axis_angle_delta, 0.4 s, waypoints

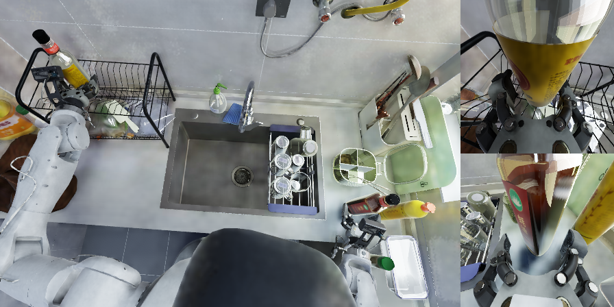R 395 -394 66, 99 -3 -14, -3 -100 -1, 104. L 501 652 279, 87 44 -23, 45 -89 0, 85. Camera 185 38 931, 31 9 -95, 28 -96 0

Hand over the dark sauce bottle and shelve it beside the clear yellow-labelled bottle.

right position: 2.1 -0.1 0.1; rotation: -0.78 -0.49 0.38 0.3; gripper: 10.5
left position: -1.7 -1.1 0.6; rotation: 0.20 -0.50 -0.84 0.2; gripper: 8.6
